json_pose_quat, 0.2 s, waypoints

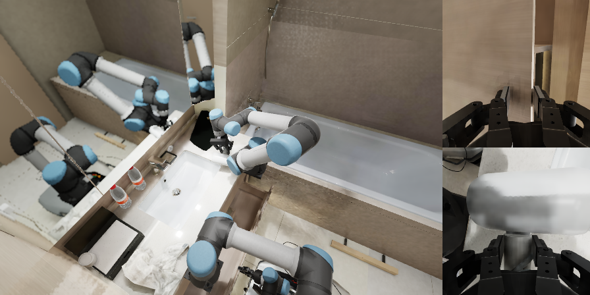R 193 -287 735, -22 2 -97, 94 25 -21, 33. L -154 168 239, 86 -1 -51, 51 -1 86, 29. Camera -164 482 1742, 29 -59 -75, -89 -45 0
{"right": {"position": [0.193, -0.287, 0.735], "rotation": [0.096, -0.608, -0.786, 0.060], "gripper": 0.033}, "left": {"position": [-0.154, 0.168, 0.239], "rotation": [0.350, 0.618, 0.611, 0.349], "gripper": 0.029}}

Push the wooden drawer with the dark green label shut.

{"right": {"position": [0.197, -0.297, 0.734], "rotation": [0.108, -0.644, -0.756, 0.054], "gripper": 0.000}, "left": {"position": [-0.133, 0.167, 0.239], "rotation": [0.352, 0.618, 0.609, 0.351]}}
